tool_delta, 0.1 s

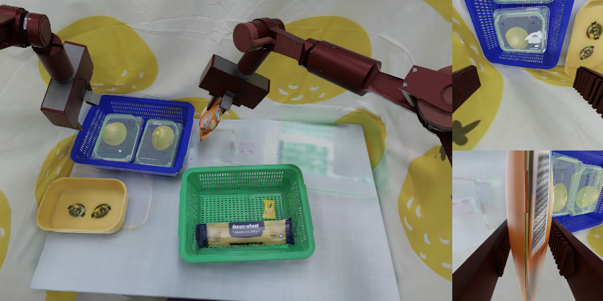R -28 678 554, -43 90 5, -90 -43 11, 33. L -359 592 480, -21 95 24, -12 21 -97, 92. Camera 890, 0 86 52, 100 0 0

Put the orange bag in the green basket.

R511503501499501498496 L500500500500500500499
